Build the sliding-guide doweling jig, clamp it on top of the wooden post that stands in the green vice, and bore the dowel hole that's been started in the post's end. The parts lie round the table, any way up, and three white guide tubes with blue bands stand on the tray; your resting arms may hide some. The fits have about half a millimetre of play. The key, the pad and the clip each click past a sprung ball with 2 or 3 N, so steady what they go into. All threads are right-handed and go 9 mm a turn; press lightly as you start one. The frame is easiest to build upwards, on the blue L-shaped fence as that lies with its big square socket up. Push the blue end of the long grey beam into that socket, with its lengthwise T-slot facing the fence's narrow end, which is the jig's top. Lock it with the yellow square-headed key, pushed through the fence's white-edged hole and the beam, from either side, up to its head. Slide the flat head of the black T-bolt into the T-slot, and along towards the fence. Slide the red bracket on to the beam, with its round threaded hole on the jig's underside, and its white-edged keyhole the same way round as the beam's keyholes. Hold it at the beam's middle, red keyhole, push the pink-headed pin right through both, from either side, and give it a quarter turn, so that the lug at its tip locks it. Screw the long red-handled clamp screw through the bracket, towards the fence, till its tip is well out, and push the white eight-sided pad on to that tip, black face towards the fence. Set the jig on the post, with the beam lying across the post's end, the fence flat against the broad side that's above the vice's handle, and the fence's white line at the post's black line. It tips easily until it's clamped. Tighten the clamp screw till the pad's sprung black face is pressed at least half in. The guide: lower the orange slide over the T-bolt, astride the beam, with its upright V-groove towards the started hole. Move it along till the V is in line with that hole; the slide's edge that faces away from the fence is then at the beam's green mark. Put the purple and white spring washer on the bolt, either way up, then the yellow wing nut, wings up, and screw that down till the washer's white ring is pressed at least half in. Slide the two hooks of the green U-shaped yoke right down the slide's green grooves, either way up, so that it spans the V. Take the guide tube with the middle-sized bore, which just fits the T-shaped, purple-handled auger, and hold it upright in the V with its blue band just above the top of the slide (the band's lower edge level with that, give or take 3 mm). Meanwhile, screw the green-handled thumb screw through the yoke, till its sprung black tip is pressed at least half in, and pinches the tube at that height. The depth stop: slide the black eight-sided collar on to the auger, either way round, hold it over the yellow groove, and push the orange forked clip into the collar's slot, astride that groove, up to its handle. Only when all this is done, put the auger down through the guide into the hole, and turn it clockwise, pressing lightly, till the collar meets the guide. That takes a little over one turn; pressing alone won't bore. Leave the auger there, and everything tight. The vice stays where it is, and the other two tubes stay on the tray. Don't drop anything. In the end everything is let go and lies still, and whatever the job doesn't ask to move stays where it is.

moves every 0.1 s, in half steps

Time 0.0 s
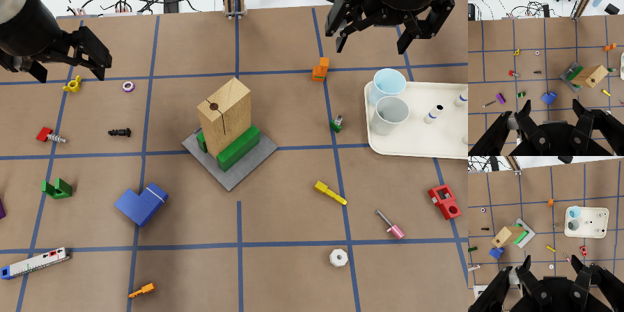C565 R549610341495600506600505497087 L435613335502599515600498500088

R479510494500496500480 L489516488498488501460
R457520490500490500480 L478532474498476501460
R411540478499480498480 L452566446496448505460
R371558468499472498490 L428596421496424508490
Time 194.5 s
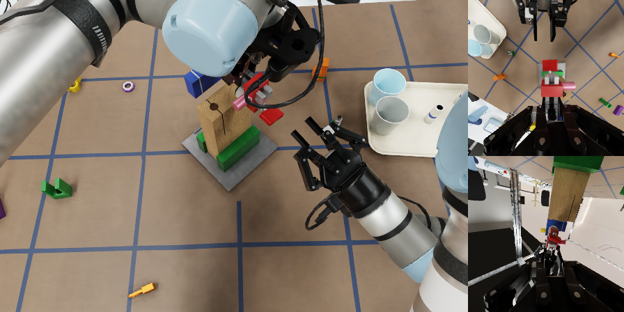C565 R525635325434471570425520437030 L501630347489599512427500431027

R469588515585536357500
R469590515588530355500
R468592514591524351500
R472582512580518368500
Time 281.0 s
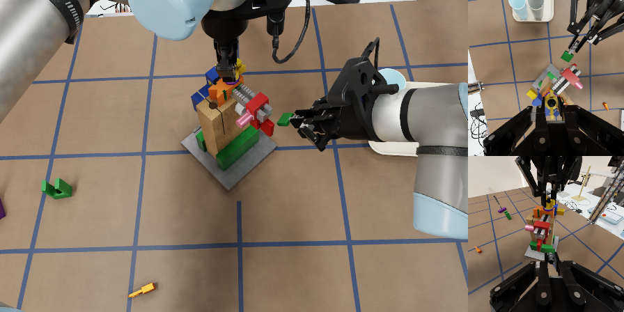C565 R526649336436566538552501585017 L495636354502600499486499401028

L500502500503688498490
L500502500503692498490
L502502499503696498490
L502502499503700498490
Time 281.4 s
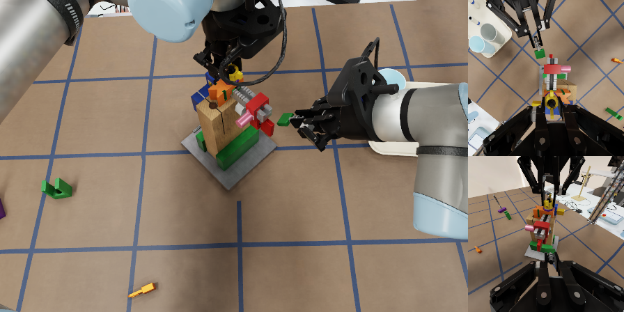C565 R526649336436566538552501585017 L495636354502600499425501434028

L502502499503704498490
L502504499503708498490
L502502499503712498490
L501504497503716498490
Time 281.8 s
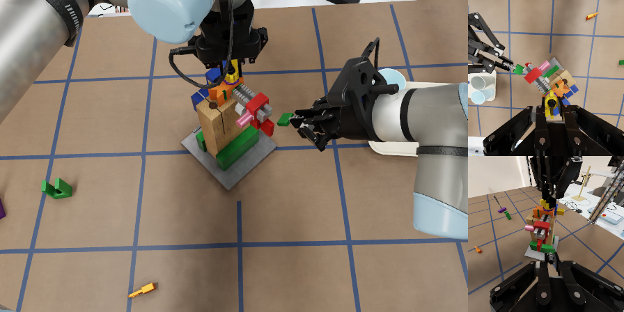C565 R526649336436566538552501585017 L495636354502600499400502499028

L501502497503720498490
L501504497503724498490
L501504497503726498490
L501504497503730498490
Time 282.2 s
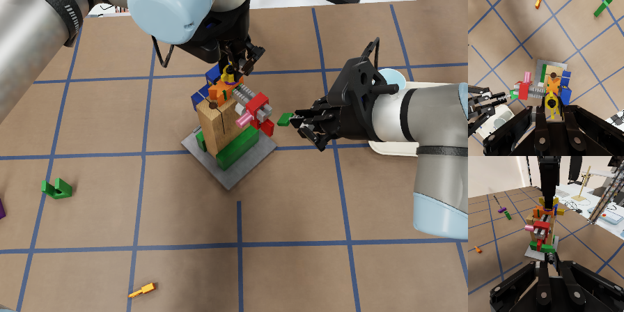C565 R526649336436566538552501585017 L495637354502600499424502565028

L500500500500500500490
L500500500500500500490
L500500500500466500490
L500500500500460500490
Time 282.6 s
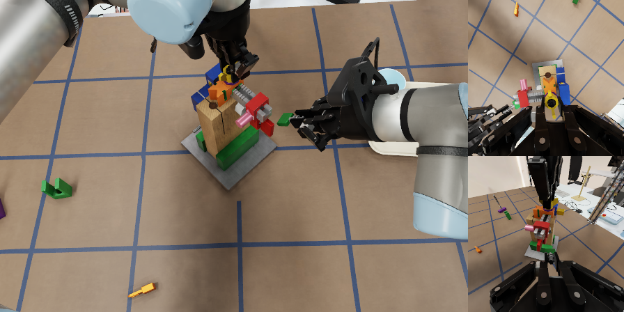C565 R526649336436566538552501585017 L495637354502600499437502577029

L500500500500472500490
L500500500500486500490
L500500500500492500490
hold
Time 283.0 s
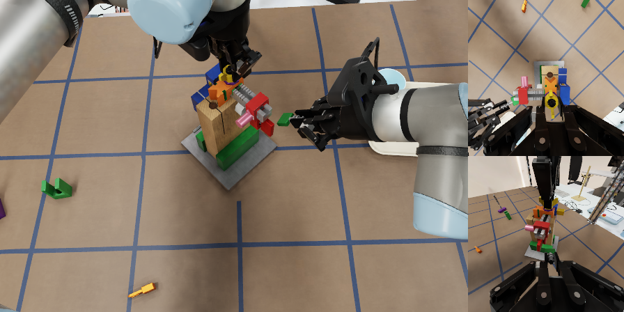C565 R526649336436566538552501585017 L495637354502600499430502572028

hold
hold
L499500498500500500515
L499500498500500500515
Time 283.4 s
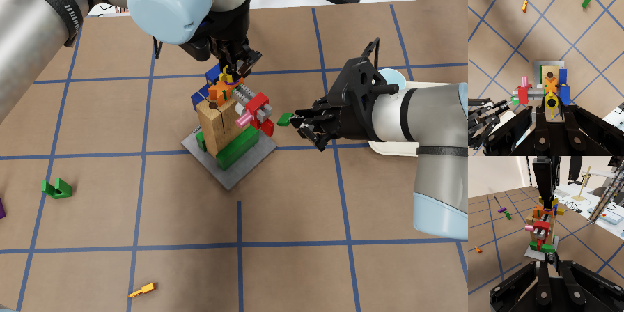C565 R526649336436566538552501585017 L495637354502600499430502571028

L499500498500500500515
L499500498500500500515
L500500500500500500514
hold
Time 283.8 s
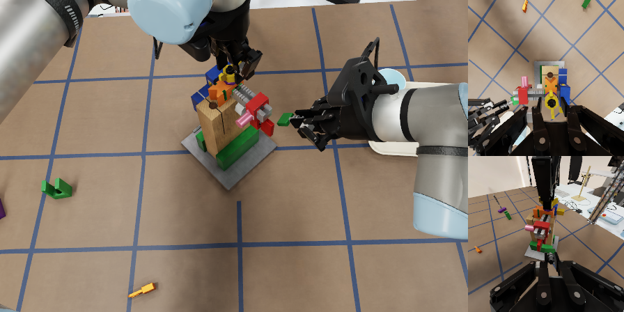C565 R526649336436566538552501585017 L495637354502600499430502571043

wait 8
L500488500
L500476500
L499448498
L499422498
L492414498497498502514
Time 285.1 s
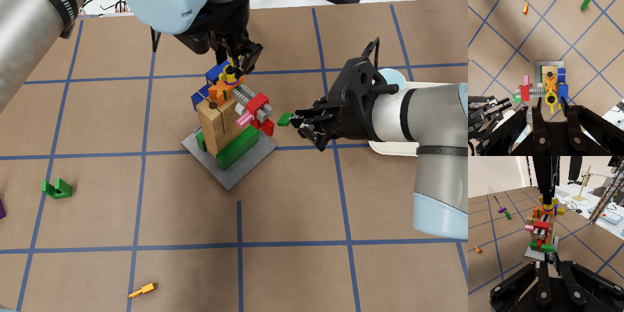C565 R526649336436566538552501585017 L495632354502600499430502571043

L486414497494496502514
L461444492489488505514
L438476486481482508514
L407516480474474512505
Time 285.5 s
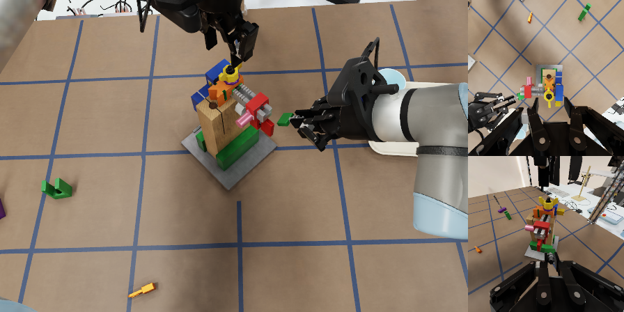C565 R526649336436566538552501585017 L492624353500600495427504568057

L382544475467468515500
L354574468457460519500
L332594460451454520500
L315610457445450522500
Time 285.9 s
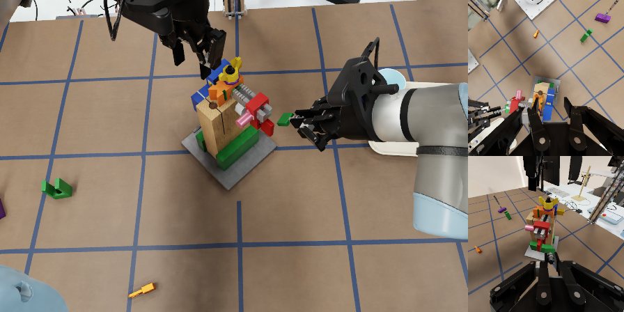C565 R526649336436566538552501585017 L476631350495598479417508555056

L308616452441448523500
L303618453441448523500
L302620451438448522500
L302620451437450520500
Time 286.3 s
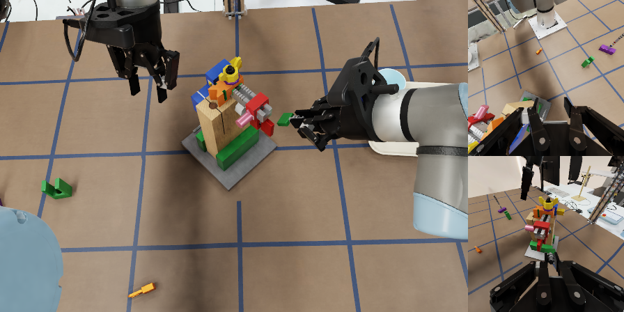C565 R526649336436566538552501585017 L452645345494589454406511534056

L301620450438452519500
L301620450437452518500
L301618450436454516500
L302618451435454514500
